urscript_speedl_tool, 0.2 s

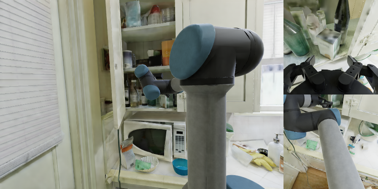R 135 102 929, 48 56 68, 81 1 -58, 85. Camera 554, 0 9 100, 100 3 0

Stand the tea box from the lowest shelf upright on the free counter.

speedl(in_tool([0.012, -0.031, 0.035, -0.38, -0.08, 0.25]), a=5)
rq_move(0)
